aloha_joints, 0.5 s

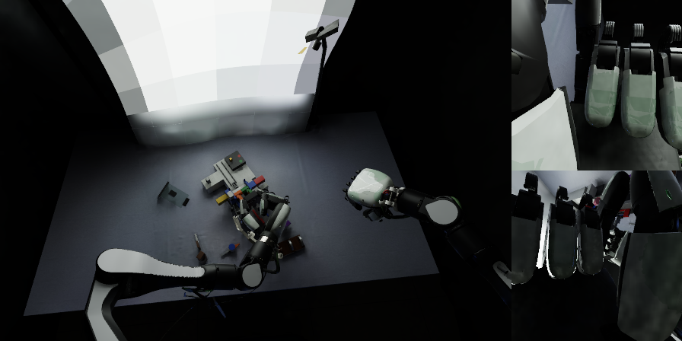R joints -15 -20 52 -121 30 44, 355 -313 196, -39 44 -81, -84 -53 12, 6, tips 51 89 62, 56 59 68, 21 75 0, 32 74 -16, 44 72 -32. L joints 34 -92 48 118 57 39, 440 -15 168, 68 36 -64, 48 -88 2, 38, tips 36 -105 68, 39 -44 76, 15 -76 5, 30 -74 -7, 46 -73 -20. Camera 135 9 953, 45 -5 -89, -11 -99 0
[0.590, -1.601, 0.845, 2.054, 0.997, 0.684, 0.39, 0.036, -0.105, 0.068, 0.039, -0.044, 0.076, 0.015, -0.076, 0.005, 0.030, -0.074, -0.007, 0.046, -0.073, -0.020, -0.267, -0.356, 0.907, -2.110, 0.529, 0.774, 0.07, 0.051, 0.089, 0.062, 0.056, 0.059, 0.068, 0.021, 0.075, 0.000, 0.032, 0.074, -0.016, 0.044, 0.072, -0.032]

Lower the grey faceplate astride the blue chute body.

[0.602, -1.615, 0.860, 2.075, 1.000, 0.673, 0.00, 0.036, -0.105, 0.068, 0.039, -0.044, 0.076, 0.016, -0.076, 0.005, 0.030, -0.074, -0.007, 0.046, -0.073, -0.020, -0.267, -0.356, 0.907, -2.110, 0.529, 0.774, 0.05, 0.051, 0.089, 0.062, 0.056, 0.059, 0.068, 0.021, 0.075, 0.000, 0.032, 0.074, -0.016, 0.044, 0.072, -0.032]
